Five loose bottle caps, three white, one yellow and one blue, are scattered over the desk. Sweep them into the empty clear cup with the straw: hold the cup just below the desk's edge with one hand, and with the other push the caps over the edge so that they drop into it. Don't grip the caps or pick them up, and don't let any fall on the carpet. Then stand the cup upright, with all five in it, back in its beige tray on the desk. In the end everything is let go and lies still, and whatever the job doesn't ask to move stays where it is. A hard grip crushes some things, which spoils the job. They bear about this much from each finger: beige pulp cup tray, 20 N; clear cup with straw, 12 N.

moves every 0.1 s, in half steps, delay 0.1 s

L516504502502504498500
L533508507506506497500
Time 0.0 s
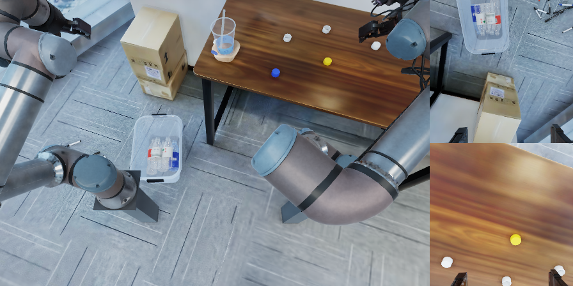C564 R619649418501589546400501500088 L384648418500588548400500501088

L568518514512514495500
L598526519519520492500
L641538527527530487500
L676546534533538485500
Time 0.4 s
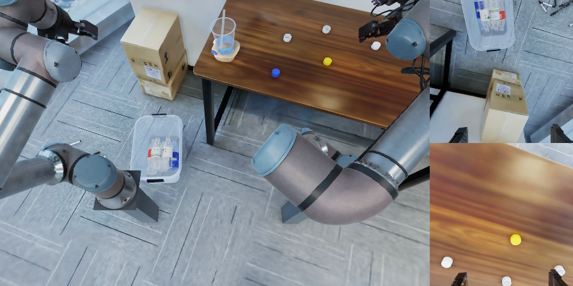C564 R619649418501589546400501500088 L392650420505585552400502507088

L704554537536544481500
L723558540540548480500
L733562541542550478500
L739562540542552478500
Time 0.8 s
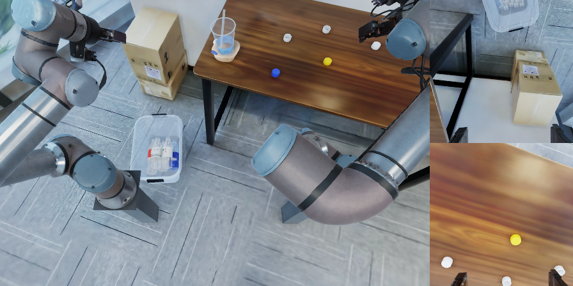C564 R619649418501589546400501500088 L417657425522575562404507526088

L743564540544552478500
L743564538544552478500
L741564538544552478500
L739566538542550478500
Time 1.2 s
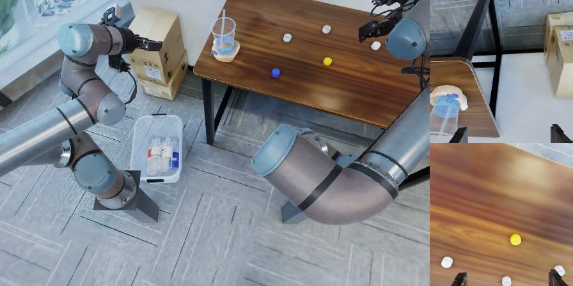C564 R619649418501589546400501500088 L446664431543560567413508548088

L727568547538546480500
L716572558535540483500
L687570567527530487500
L664568575519522492500
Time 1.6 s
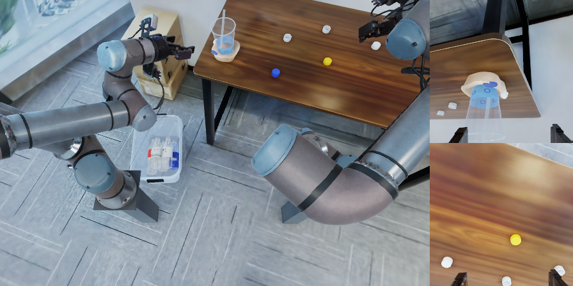C564 R619649418501589546400501500088 L473672437559546566423506564088

L625556569512514495500
L596548561508508497500
L562532542504506498500
L537520529
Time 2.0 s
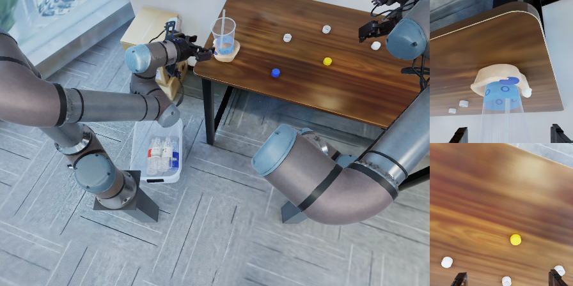C564 R619649418501589546400501500088 L488679445564542565427504569088

L520510516
L511504509
L505500506
L502500502
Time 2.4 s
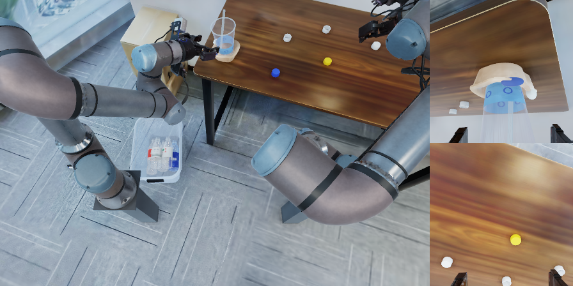C564 R619649418501589546400501500088 L490680447565541564428504569088

L502498502
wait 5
L507506507
L516512519
L529520531
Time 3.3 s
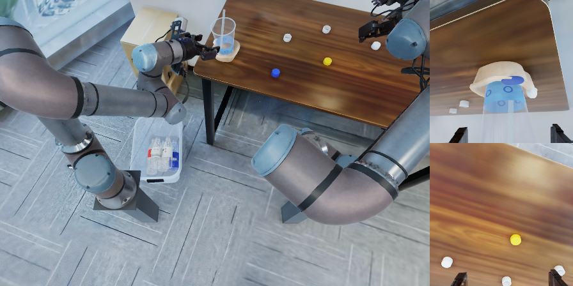C564 R619649418501589546400501500088 L491680448565541564428504569088

L538526541
L544530546
L547532548
L547532550
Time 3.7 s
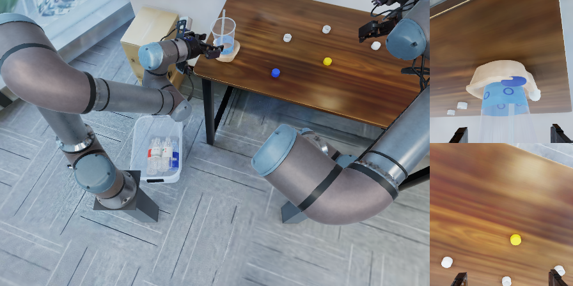C564 R619649418501589546400501500088 L495683453565541564428504569088

L547532550
L544528546
L542526542
L531520531
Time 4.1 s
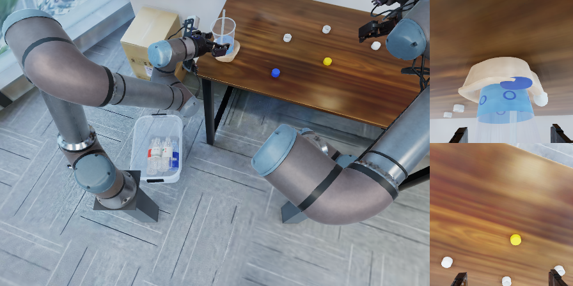C564 R619649418501589546400501500088 L500687458565541564428504569088

L520514520
L511508511
L505504506
L502502504
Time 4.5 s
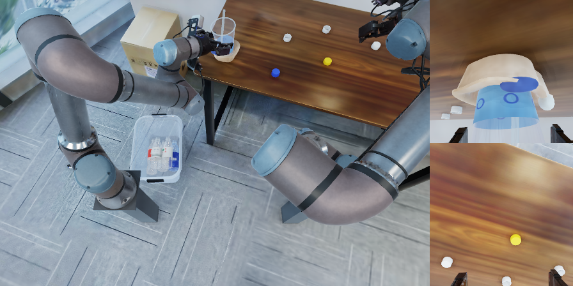C564 R619649418501589546400501500088 L503688461565541564428504569088

hold
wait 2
L500500500500500502494
L500500500500500502494
L500500498500500502494
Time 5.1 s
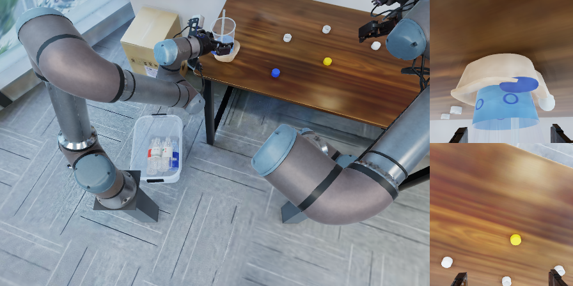C564 R619649418501589546400501500088 L503689461565541564428504569087

hold
hold
L500496498
L498486498
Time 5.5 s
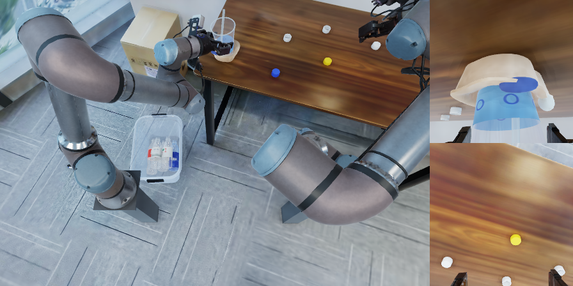C564 R619649418501589546400501500088 L503689461564541564428504569082

L498476500
L496460498
L496448500
L494424501
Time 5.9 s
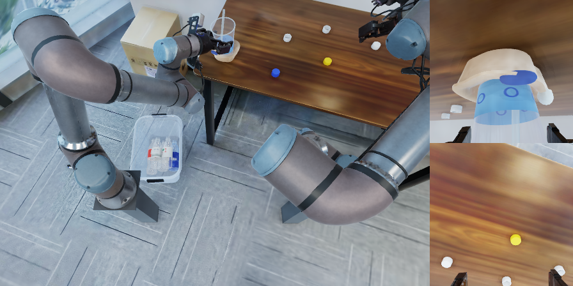C564 R619649418501589546400501500088 L503685461564542564428504569082

L494408499
L492406499
L492412499
L494436501
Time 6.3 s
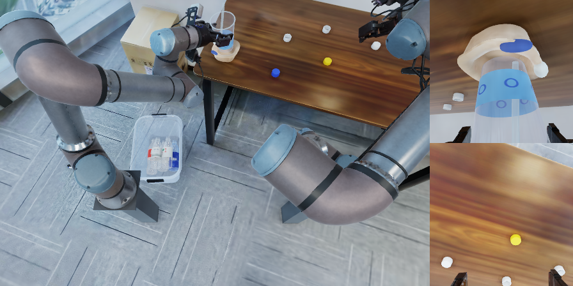C564 R619649418501589546400501500088 L503677460564542564428504569082

L496458500
L498476502
L500488502
L500494502
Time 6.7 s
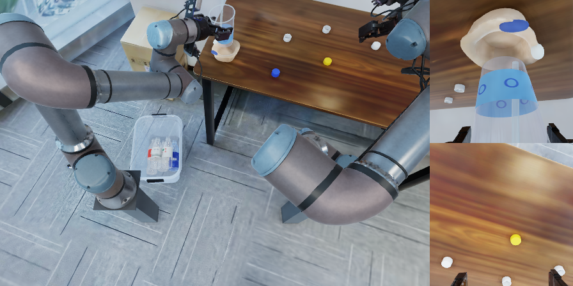C564 R619649418501589546400501500087 L502670460564542564428504569082

hold
hold
hold
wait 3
R500500500500500500460 L511502487
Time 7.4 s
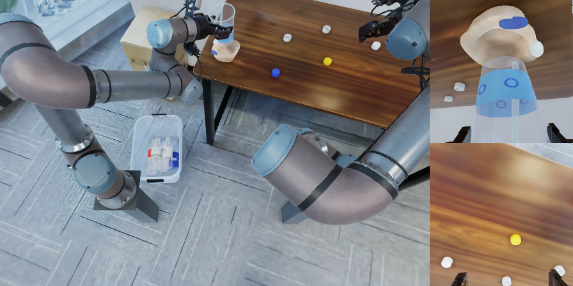C564 R619649418501589546400501500087 L502670461564541564428504569082

R500500500500500500460 L522502476502502500500
R500500500500500500460 L546502450502504502500
L563502426502506504500
R500500500500500500471 L590500393503510506500
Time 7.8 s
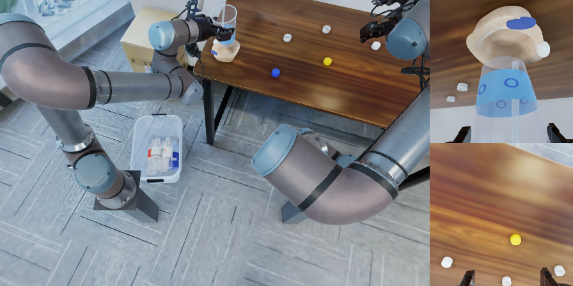C564 R619649418501589546400501500057 L505670457565541564429503570082

R500500500500500500486 L612500367503512508500
L632502345503516508500
L643502332503516510500
R509508511498496498500 L650502323503518510500
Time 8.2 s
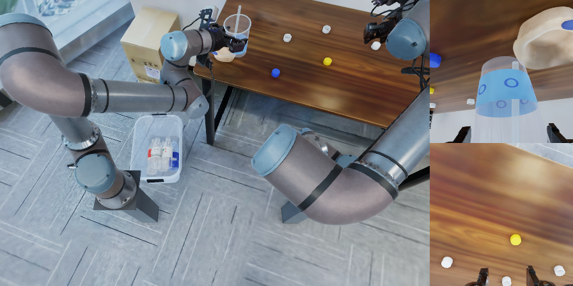C564 R619649418501589546400501500044 L519670441567542561433500574082

R520514524494492499500 L654502319505518510500
R543530550487484495500 L656502317505518510500
R561542575481476494500 L656500317505518510500
R586560602475466492500 L656502317505518510500
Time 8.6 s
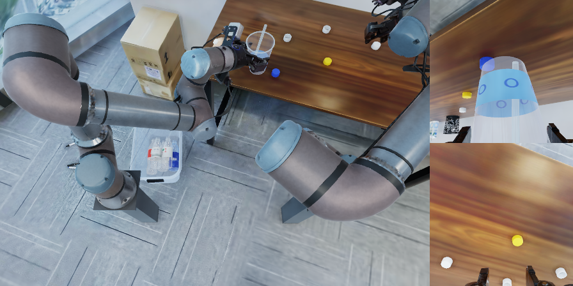C564 R622651422500590543400502496044 L538670420570544557438496579082

R604574625469458491500 L656506317503518510500
R615584640465452489500 L647534328503516510500
R622590649463450489500 L636562339503516510500
R627594653463448487500 L605606376503512508500
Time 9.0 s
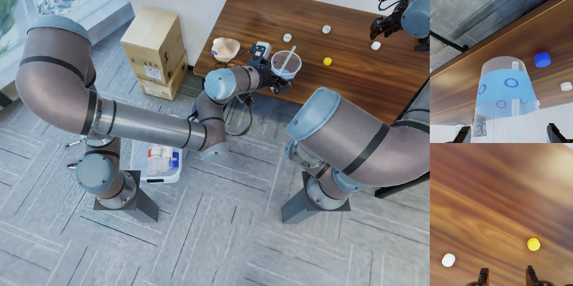C564 R634660436497595531402504479044 L556672399572546552444493583082

R629596657463448487500 L576640409503510506500
R631596657463446487500 L547664443502506504500
R629598657461446488500 L523680468
R627604655465452489500 L510686483
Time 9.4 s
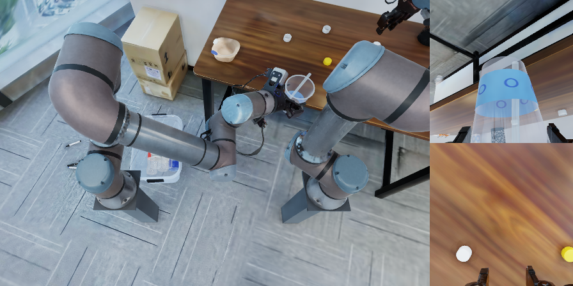C564 R648669453497598517408504460044 L565685389573547550448491585082

R625610651467456491500 L503684492
R613614638475468492500 L500670496
R602616623482476496500 L498656496
R579602597490486497500 L496630498
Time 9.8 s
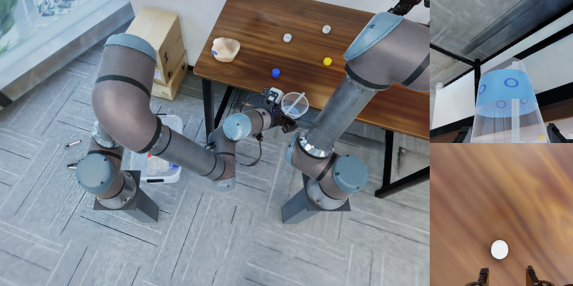C564 R665683472499600502418501443044 L566709388573547550448490585082

R561586577494492499500 L496608498
R541558550 L498574498
R525536532 L498548498
R514520517 L498528498
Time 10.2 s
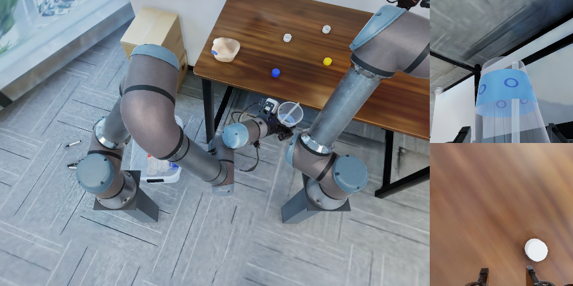C564 R671693481500600500420500440044 L566721388573547550448490585082

R507510509 L498516498
R503506506 L498508498
R502502504 L498506498
hold
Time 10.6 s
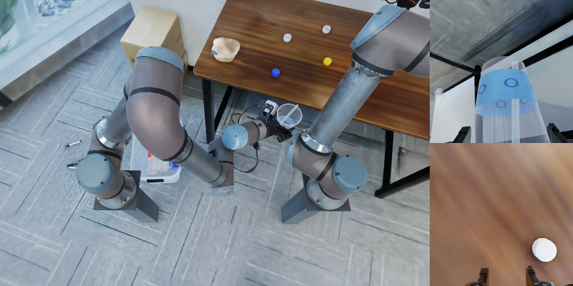C564 R672694482500600500420500440044 L566723388573547550448490585082

hold
hold
hold
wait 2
R505514491500500500460 L505496510
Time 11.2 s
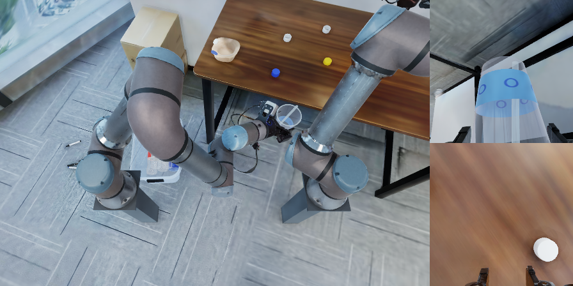C564 R672694482500600500420500440044 L566723388573547550448490585082

R514530483500500500460 L508496519
R522550476500500500460 L508496517
R527562469 L505498516
R511556467500500500471 L503498510
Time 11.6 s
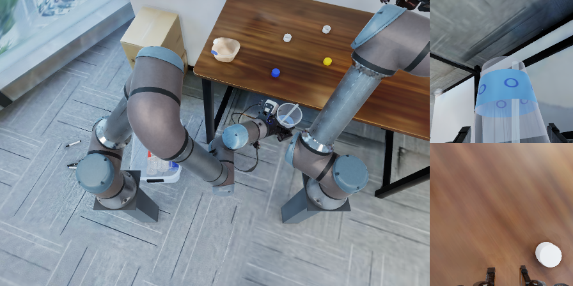C564 R674698480500600500420500440014 L566723389573547550448490585082

R495548464500500500486 L503500506
R474532460
R460518458
R450510454
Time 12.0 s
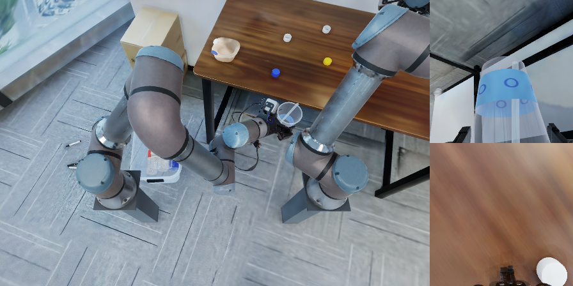C564 R674703477500600500420500440000 L566723390573547550448490585082

R441504453
R439502453
R437500454
R437498454
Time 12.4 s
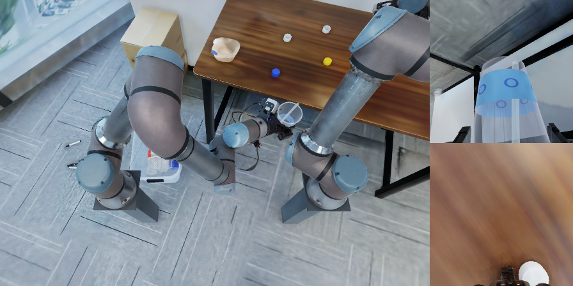C564 R667704472500600500420500439000 L567723390573547550448490585082

R437498452
R439498451
R439500451
R439500451
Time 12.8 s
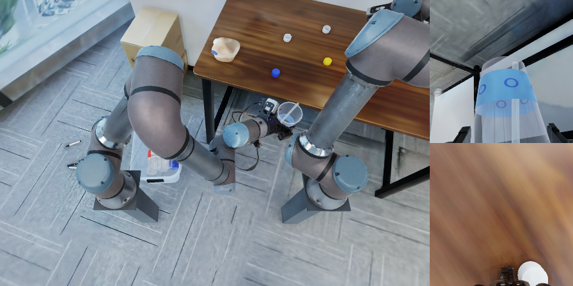C564 R659704465500600500420500439000 L567723390573547550448490585082

R437500452
R437500452
R437500452
R437500454
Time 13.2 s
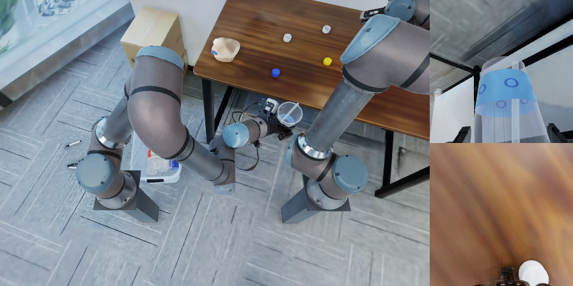C564 R652704460500600500420500439000 L567723390573547550448490585082

R437498454
R437498454
R437498452
R437500452
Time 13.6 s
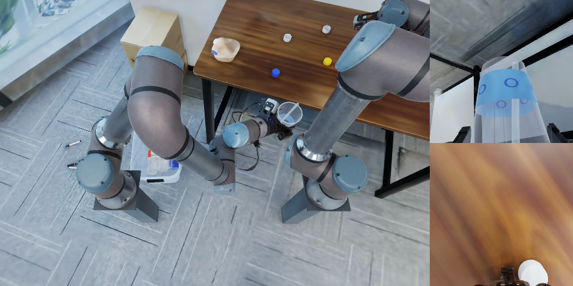C564 R645704455500600500420500439000 L567723390573547550448490585082

R437500452
R437500452
R439500451
R439500451
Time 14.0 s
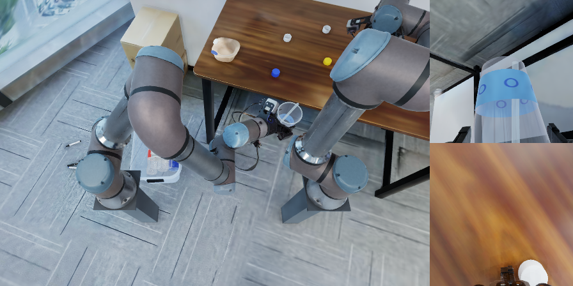C564 R637704449500600500420500439000 L567723390573547550448490585082

R439500453
R437500454
R437500454
R437500452
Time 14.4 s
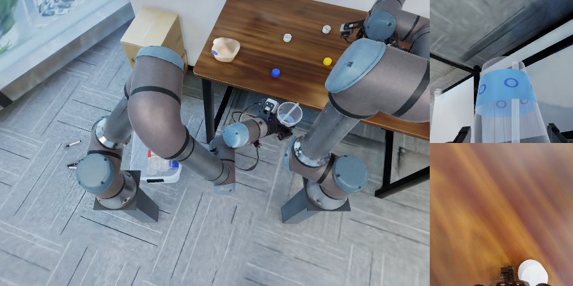C564 R630704443500600500420500439000 L567723390573547550448490585082

R437500452
R437500452
R437500452
R437500452
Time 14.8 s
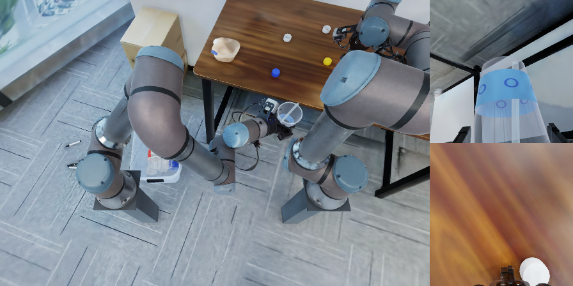C564 R623704438500600500420500439000 L567723390573547550448490585082

R437502452
R437502452
R437502452
R437502452
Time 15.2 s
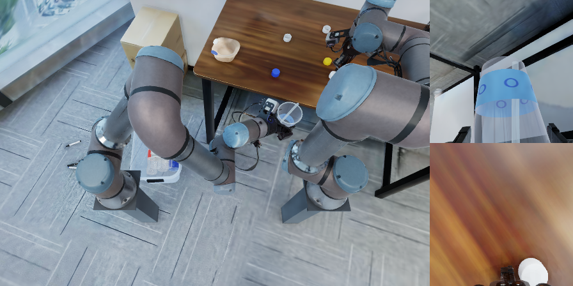C564 R615704432500600500420500439000 L567723390573547550448490585082

R437500452
R437500452
R437500450
R437502450
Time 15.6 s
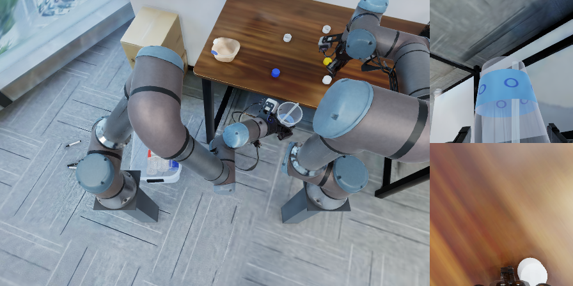C564 R608704427500600500420500439000 L567723390573547550448490585082

R437502450
R437502452
R437502452
R437502452
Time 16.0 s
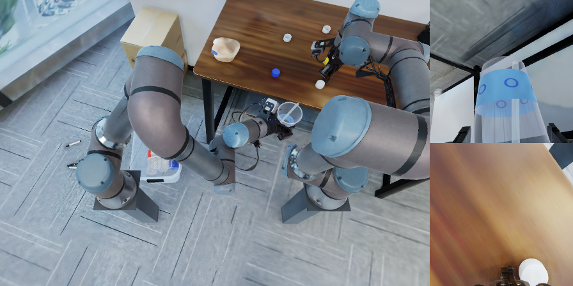C564 R600704421500600500420500439000 L567723390573547550448490585082

R437502452
R439502449
R439500449
R439500451
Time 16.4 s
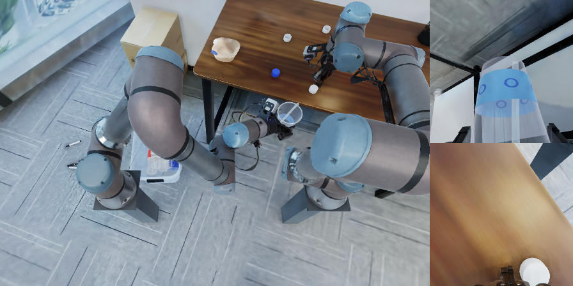C564 R593704416500600500420500439000 L567723390573547550448490585082

R441500453
R454502464
R470502475
R482502484
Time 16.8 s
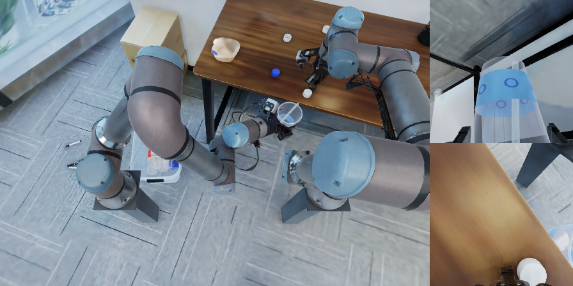C564 R587704411500600500420500439000 L567723390573547550448490585082

R491502491
R495502494
R498502496
hold
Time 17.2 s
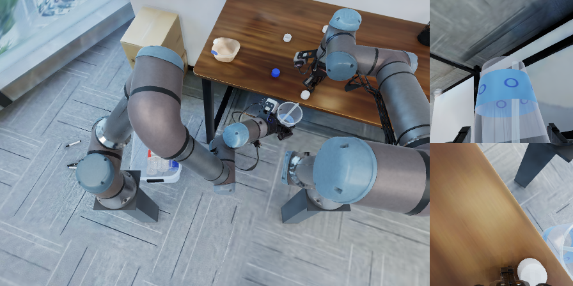C564 R585704410500600500420500440000 L567723390573547550448490585082

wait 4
R494500497
R485500489
R476500482
R470500477
R466500475
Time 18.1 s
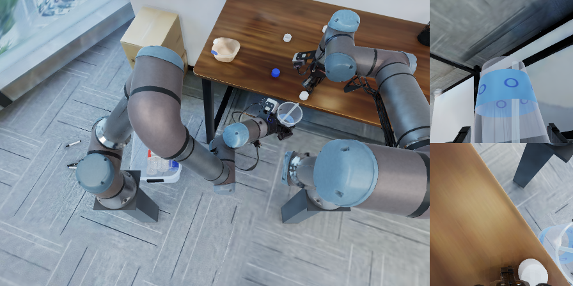C564 R583704408500600500420500440000 L567723390573547550448490585082

R463500473
R463500471
R461500471
R461498471
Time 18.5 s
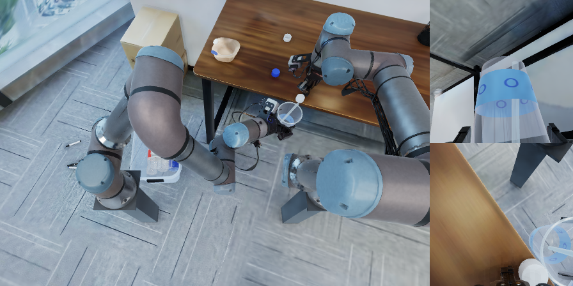C564 R580704406500600500420500440000 L567723390573547550448490585082

R461498471
R463500471
R463500471
R472500479
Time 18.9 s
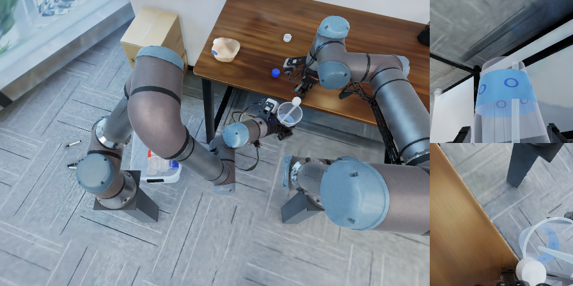C564 R575704402500600500420500440000 L567723390573547550448490585082

R481500486
R489500491
R494500497
hold
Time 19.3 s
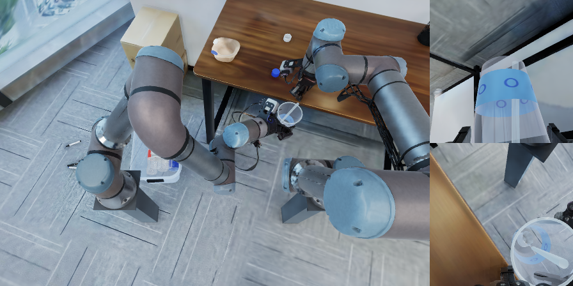C564 R572704400500600500420500440000 L567723390573547550448490585082

hold
hold
hold
hold
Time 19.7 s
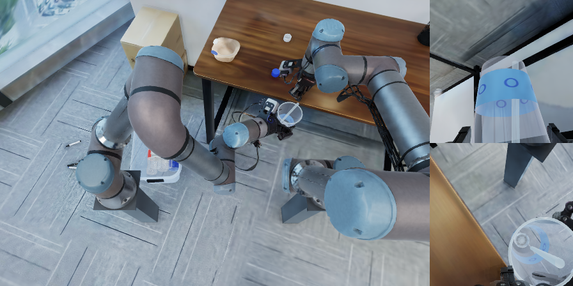C564 R572704400500600500420500440000 L567723390573547550448490585082

hold
R505484506
R509468509
R523444530
R535426549500496500500
R562436589500492500500
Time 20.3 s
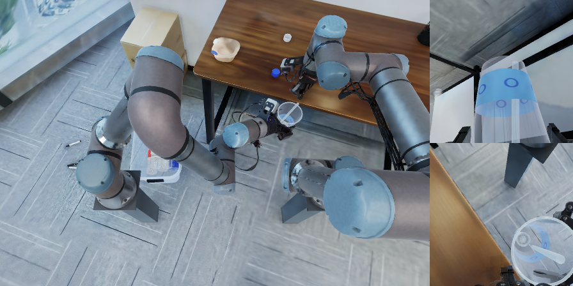C564 R574700402500600500420500440000 L567723390573547550448490585082

R584454623500486500500
R604472649500482500500
R616488666500480500500
R623494675502480500500
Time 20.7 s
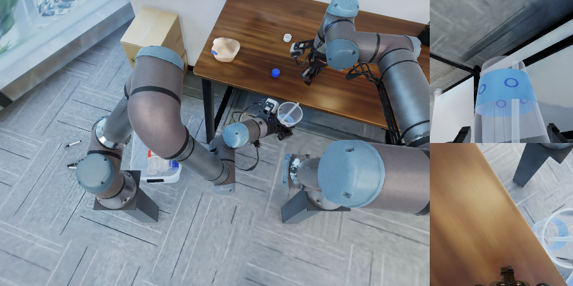C564 R582695414500600499423499436000 L567723390573547550448490585082

R627500679502480500500
R627502681502478500500
R627502681500478500500
R620502670500480500500
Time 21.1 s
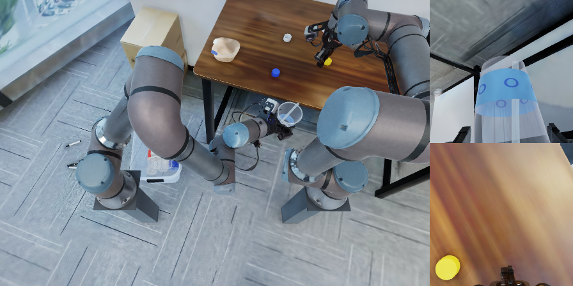C564 R598695438500600500430500429000 L567723390573547550448490585082

R611502656500482500500
R590502628500484500500
R574502602500488500500
R549502568500492500500
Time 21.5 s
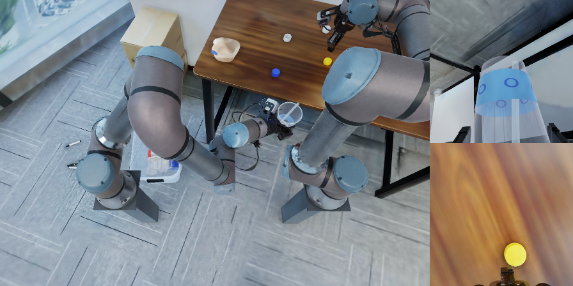C564 R611695456500600500435500424000 L567723390573547550448490585082

R530502541
R516500523
R507500511
R503498506
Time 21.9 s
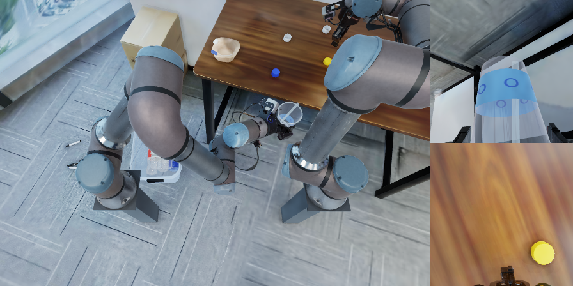C564 R614695461500600500437499422000 L567723390573547550448490585082

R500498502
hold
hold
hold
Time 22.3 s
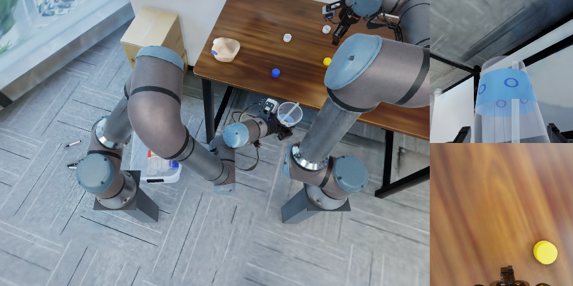C564 R615695461500600499437499422000 L567723390573547550448490585082

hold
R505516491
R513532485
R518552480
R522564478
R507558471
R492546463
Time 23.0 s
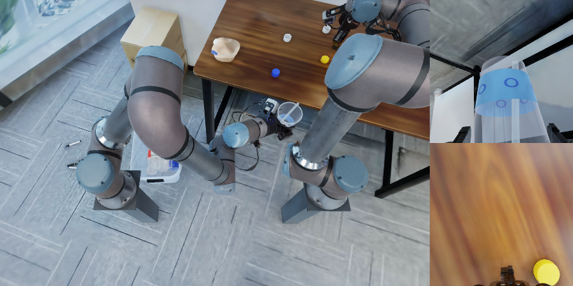C564 R617701459500600499437499422000 L567723390573547550448490585082

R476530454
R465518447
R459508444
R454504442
